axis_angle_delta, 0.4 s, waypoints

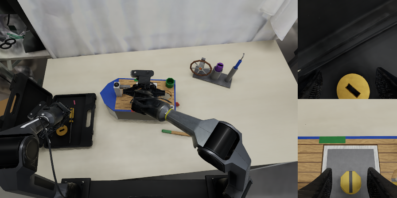R 394 3 174, 64 -4 -77, -8 -100 -1, 41. L 279 419 76, 8 50 -86, 89 -42 -16, 65. Camera 0 -11 866, 45 0 -90, -3 -100 -1

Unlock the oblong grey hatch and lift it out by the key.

right position: -0.1 -0.1 -2.3; rotation: -0.18 0.98 -0.01 8.7; gripper: 4.2
left position: 0.0 0.0 0.0; rotation: 0.54 0.67 -0.51 0.1; gripper: 6.5
